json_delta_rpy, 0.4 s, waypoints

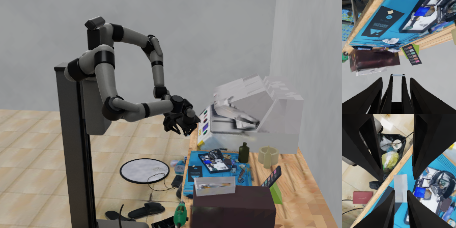R 433 -44 167, -9 38 -92, 77 61 18, 15. L 407 -18 169, 62 -55 -56, 74 65 17, 35. Camera 562 -1744 889, -11 93 -34, 99 12 0

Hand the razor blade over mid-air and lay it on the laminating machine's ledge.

{"right": {"position": {"x": 0.5, "y": -0.2, "z": 0.2}, "rotation": {"roll": -0.2, "pitch": 0.1, "yaw": -0.6}, "grip": 0.11}, "left": {"position": {"x": 6.6, "y": -4.5, "z": -6.1}, "rotation": {"roll": 0.4, "pitch": -0.2, "yaw": 0.4}}}
